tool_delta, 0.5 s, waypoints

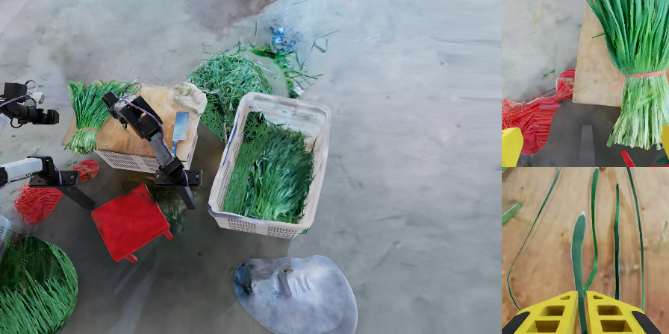R -559 1276 905, -5 87 49, 100 3 5, 5. L -886 1138 801, 1 91 41, 100 0 0, 94. Camera 1703, 0 89 45, 100 0 0

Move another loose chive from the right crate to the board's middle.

R489483538494504503498 L500500500501500500500
